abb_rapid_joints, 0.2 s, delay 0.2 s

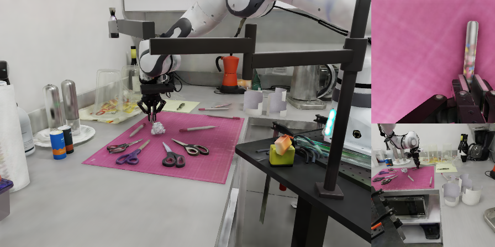R joints 33 67 -3 -67 1 134 39, 643 387 17, 2 -1 -100, 14 99 0, 10. Camera -506 759 413, 86 -40 -33, -42 -91 0
MoveAbsJ [33.3,66.9,-3.1,-66.8,1.5,134.4,39.0], vmax, fine, tool0;
g_MoveTo 10.1;

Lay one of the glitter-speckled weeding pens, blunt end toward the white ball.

MoveAbsJ [33.4,68.0,-3.0,-64.3,2.6,131.8,39.0], vmax, fine, tool0;
g_MoveTo 0.0;
